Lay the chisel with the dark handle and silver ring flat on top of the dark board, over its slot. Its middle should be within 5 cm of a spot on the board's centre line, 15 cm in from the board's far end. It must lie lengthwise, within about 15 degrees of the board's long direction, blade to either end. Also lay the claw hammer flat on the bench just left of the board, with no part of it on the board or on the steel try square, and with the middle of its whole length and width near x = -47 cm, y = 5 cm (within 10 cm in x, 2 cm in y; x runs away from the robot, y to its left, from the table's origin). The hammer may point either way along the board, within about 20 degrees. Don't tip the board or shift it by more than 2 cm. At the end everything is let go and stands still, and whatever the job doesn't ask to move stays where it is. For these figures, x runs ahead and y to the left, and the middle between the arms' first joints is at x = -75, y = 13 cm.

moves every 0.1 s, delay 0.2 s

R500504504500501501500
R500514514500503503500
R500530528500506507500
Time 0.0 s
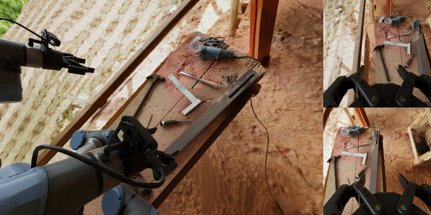C563 R472602262535587534569500428088 L382602349533588533571500429088

R498547542499509511500
R494563551498512514500
R488576556497514515500
R483586555496517516500
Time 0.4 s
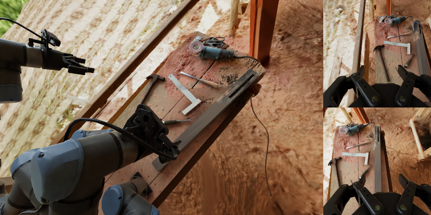C563 R471613273529591531563506422088 L382602349533588533571500429088

R476594551495518516500
R471598543493520516500
R466598534492520514500
R464594525491520512500
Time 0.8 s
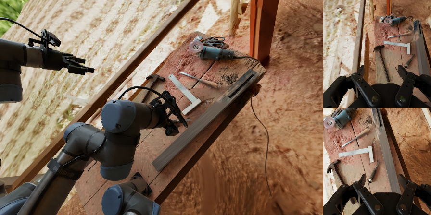C563 R466640290518596522546512412088 L382602349533588533571500429088

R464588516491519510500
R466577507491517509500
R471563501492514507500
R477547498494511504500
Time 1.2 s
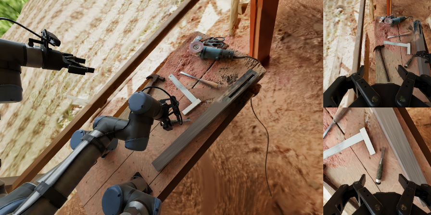C563 R452677301505600508518507402088 L382602349533588533571500429088

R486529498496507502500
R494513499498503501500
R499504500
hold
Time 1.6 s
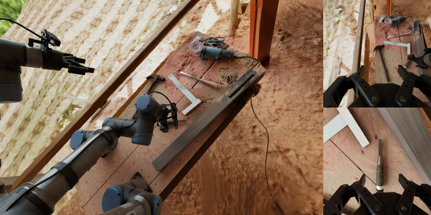C563 R445693300500600500505500400088 L382602349533588533571500429088

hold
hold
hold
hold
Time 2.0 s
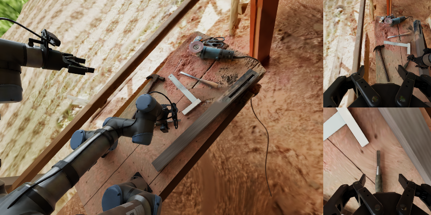C563 R445694300500600500505500400088 L382602349533588533571500429088

R494501500500500500465
R488502500500500500465
R483503500500500500466
R483502501500500500482
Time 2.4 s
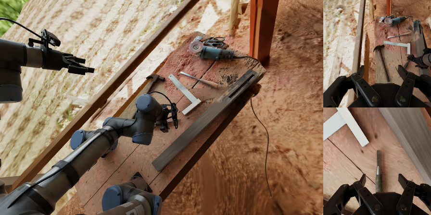C563 R444694300500600500505500400078 L382602349533588533571500429088

R483503501
R487502500
R487502500
R486502500
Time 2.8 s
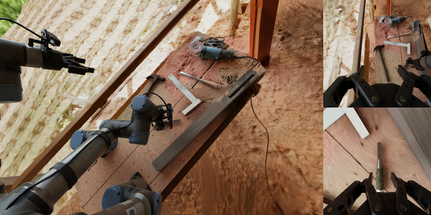C563 R438695301500600500505500400052 L382602349533588533571500429088

R483503501
R483503500
R484503500500499500500
R487502500
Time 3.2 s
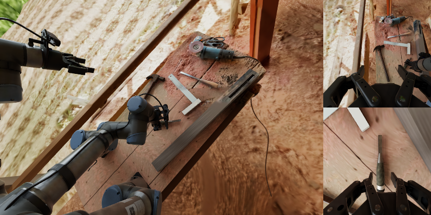C563 R433696301500600500505500400052 L382602349533588533571500429088

R493507500
R498512500
R500517499
R500517499
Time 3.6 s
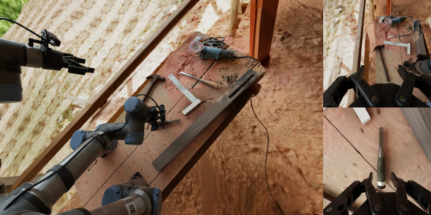C563 R429698301500600500506500400052 L382602349533588533571500429088

R500515499
R500510499
R500506499
R500503499
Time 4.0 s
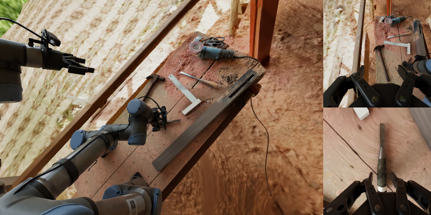C563 R429703301500600500506500400052 L382602349533588533571500429088

R500502499
R500501499500500500460
R500501499500500500460
R500501499500500500460
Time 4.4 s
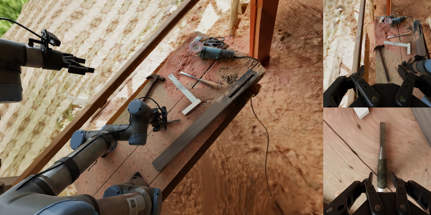C563 R429704301500600500506500400051 L382602349533588533571500429088

R500500499500500500465
R500495499500500500472
R500490499500500500472
R500470500500500500472
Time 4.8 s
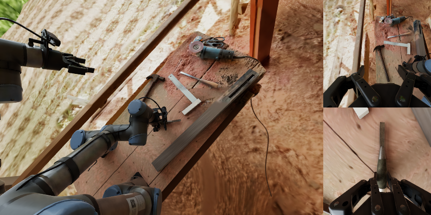C563 R429704301500600500506500400029 L382602349533588533571500429088

R500453501
R517449506
R533459510
R530479509
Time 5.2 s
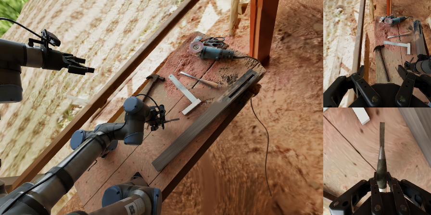C563 R429693301500600500506500400029 L382602349533588533571500429088

R513491504
hold
hold
hold
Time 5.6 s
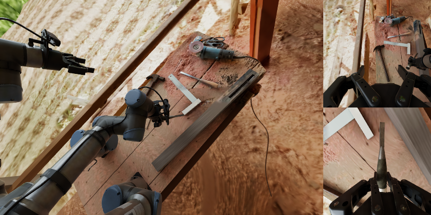C563 R437686303500600500506500400029 L382602349533588533571500429088

R502499502
R508498508500497500490
R519495517500495500490
R531493526500491500490
R543491532500490500490
R554492536500487500490
R564494537500486500490
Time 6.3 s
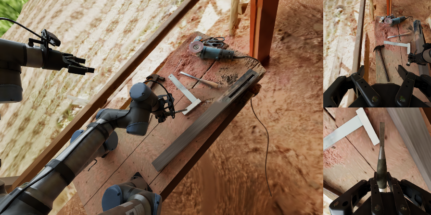C563 R445684310500600500514500401029 L382602349533588533571500429088

R574496536500484500490
R581499532500484500490
R587502526500483500490
R590506519500483500490
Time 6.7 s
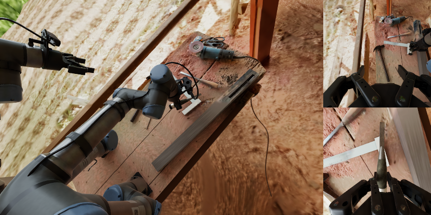C563 R468682323500600500531500405029 L382602349533588533571500429088

R591508512500484500490
R588510505500485500490
R581512499500486500490
R572512494500488500490
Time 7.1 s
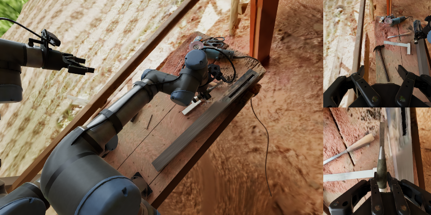C563 R501683329500600500550500414029 L382602349533588533571500429088

R560511492500490500490
R546509492500492500490
R528507495499495500490
R512503498
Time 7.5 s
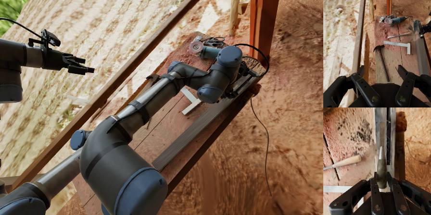C563 R526687328500600500562500422029 L382602349533588533571500429088

R503501499
hold
hold
hold
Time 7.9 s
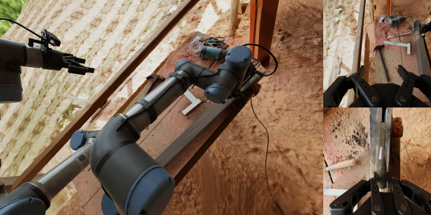C563 R530689327500600500565500424029 L382602349533588533571500429088

R501506500
R501512500
R500512500
R500508499
R500504499
R500503500500500500524
R500502500500500500524
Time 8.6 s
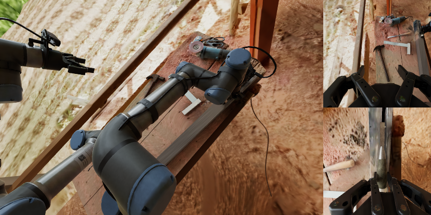C563 R531692327500600500565500424029 L382602349533588533571500429088

R500501500500500500524
R500501500500500500516
R500486500
R500471500
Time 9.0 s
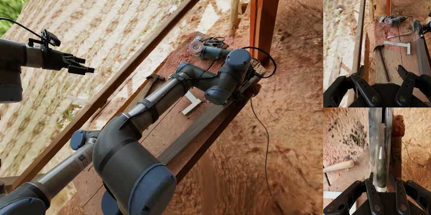C563 R531692327500600500565500424049 L382602349533588533571500429088

R507452493
R514445486
R525444475
R530447470
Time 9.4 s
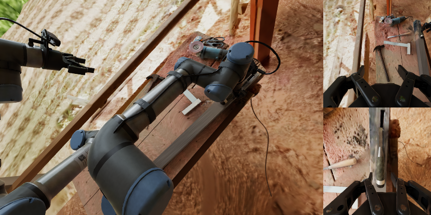C563 R532682325500600499565500424053 L382602349533588533571500429088

R536450466
R536452465
R523469477
R510486490
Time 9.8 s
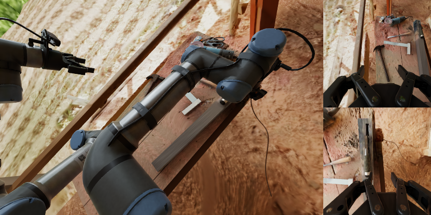C563 R543664314500600499565500424053 L382602349533588533571500429088

hold
R500498501
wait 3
L501505504499500500500
L504518514496498501500
L510539529491497502500
L517562539487495504500
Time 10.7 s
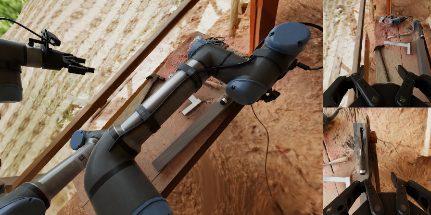C563 R547659310500600500565500424053 L383602350533588533571500429088

L525584543485494506500
L533602538484492508500
L538615529484492510500
L540623515485492512500
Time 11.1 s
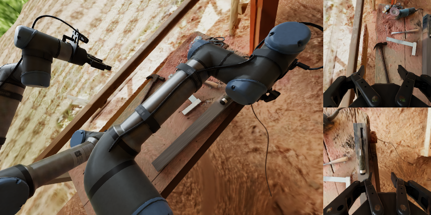C563 R547658310500600500565500424053 L389625363527594521575493435088

L537624501487493513500
L532616489490494513500
L525601482492495511500
L517578481495496509500
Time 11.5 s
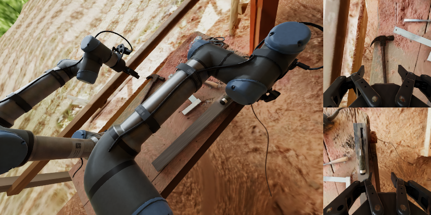C563 R547658310500600500565500424053 L403668368511599506582494444088

L510549485497497506500
L504522492499499503500
L501506497
hold
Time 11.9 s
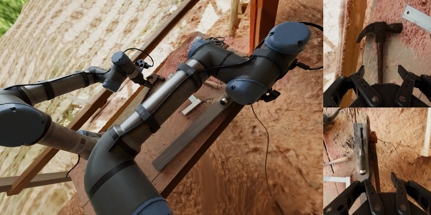C563 R547658310500600500565500424053 L409694363501600500585499448088

hold
hold
L499507501500500500464
L499512502500500500464
L499517502500500500467
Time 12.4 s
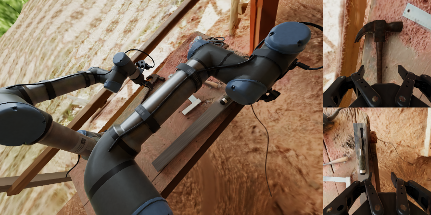C563 R547658310500600500565500424053 L409695362500600500585500448086

L499511501500500500484
L499511501
L500512501
L500514500
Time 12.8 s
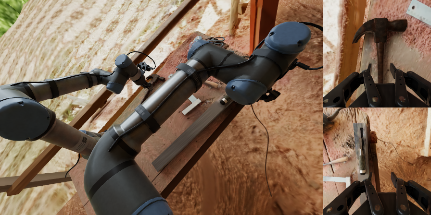C563 R547658310500600500565500424053 L409699363500600500585500448052

L500510499
L500505499
L500503500500500500460
L500502500500500501460
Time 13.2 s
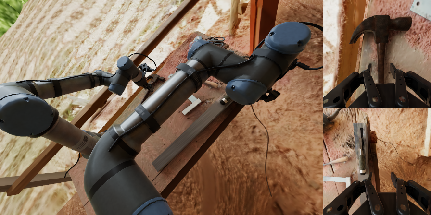C563 R547658310500600500565500424053 L409703363500600500585500448052

L500501500500500501460
L500500500500500500468
L500499500500500500478
L501499500500500500478
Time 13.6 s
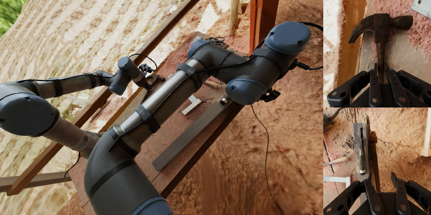C563 R547658310500600500565500424053 L409704363500600500585500448022

L500494500500500500478
L501490501
L500477501
L501469502
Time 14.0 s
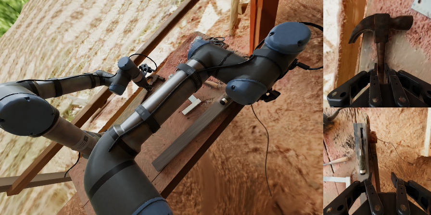C563 R547658310500600500565500424053 L409703363500600500585500448022

L507462485
L513464468
L511477470
L505490487
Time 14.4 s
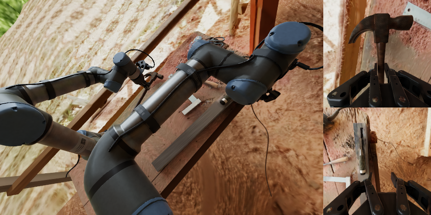C563 R547658310500600500565500424053 L410693360500600500585500448022

hold
hold
L505501494
L519504475500503500490
L537508448500507500490
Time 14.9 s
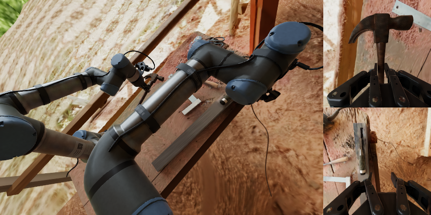C563 R547658310500600500565500424053 L412689354500600500585500448022

L549512420500511500490
L550513401500512500490
L544514389500513500490
L534514387500513500490
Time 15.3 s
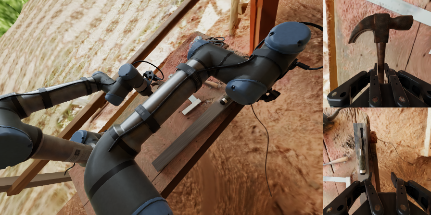C563 R547658310500600500565500424053 L425692335500600500580500440022

L522513396500512500490
L511510415500509500490
L504506445500506500490
L501503475
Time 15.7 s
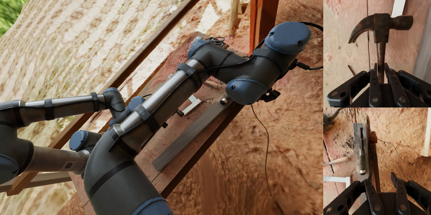C563 R547658310500600500565500424053 L436696296500600500570500428022

L500501494
hold
hold
hold
